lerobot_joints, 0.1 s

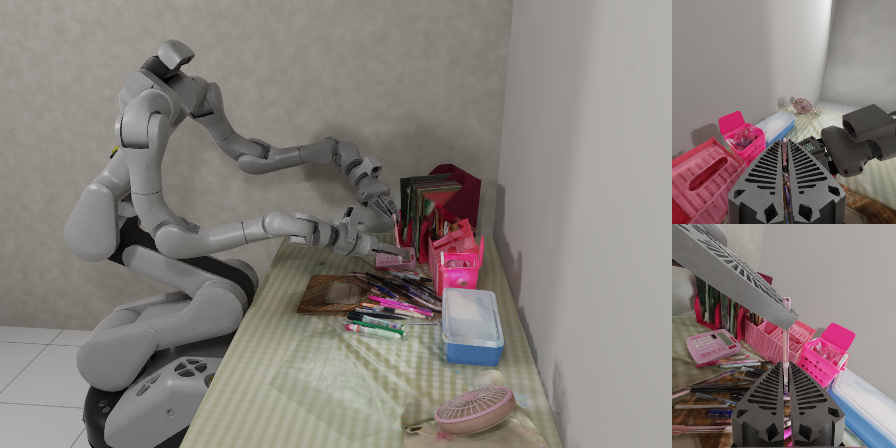R joints -52 1 -13 -104 -30 -23 34, 641 15 145, 78 50 -38, 62 -72 30, 8. L joints 35 35 14 -101 -22 32 -47, 620 38 234, 49 -79 -37, -85 -53 0, 8. Camera 634 -1767 880, -9 93 -34, 99 10 0
{"right_j1.pos": -51.8, "right_j2.pos": 1.0, "right_j3.pos": -12.5, "right_j4.pos": -103.9, "right_j5.pos": -30.0, "right_j6.pos": -23.4, "right_j7.pos": 33.9, "right_grip.pos": 7, "left_j1.pos": 34.7, "left_j2.pos": 34.5, "left_j3.pos": 13.8, "left_j4.pos": -100.8, "left_j5.pos": -22.2, "left_j6.pos": 31.8, "left_j7.pos": -46.5, "left_grip.pos": 7}

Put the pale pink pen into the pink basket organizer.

{"right_j1.pos": -51.6, "right_j2.pos": 3.3, "right_j3.pos": -10.0, "right_j4.pos": -103.0, "right_j5.pos": -25.3, "right_j6.pos": -25.0, "right_j7.pos": 36.3, "right_grip.pos": 0, "left_j1.pos": 27.9, "left_j2.pos": 36.6, "left_j3.pos": 18.0, "left_j4.pos": -104.2, "left_j5.pos": -20.7, "left_j6.pos": 44.1, "left_j7.pos": -46.6, "left_grip.pos": 0}
